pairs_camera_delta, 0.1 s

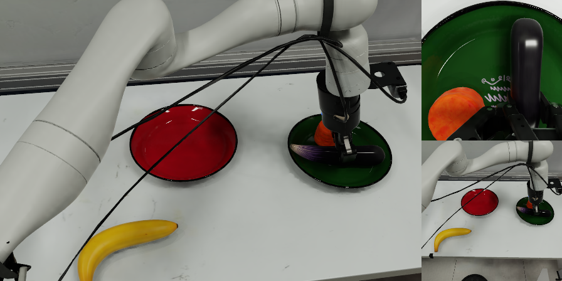R 299 36 913, 25 67 69, 3 71 -70, 31. Camera 710, 0 -70 -72

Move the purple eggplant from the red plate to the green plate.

position x=+0 y=+1 z=+1 rotation rx=+0.0 ry=+0.1 rz=+0.0 grip=+18
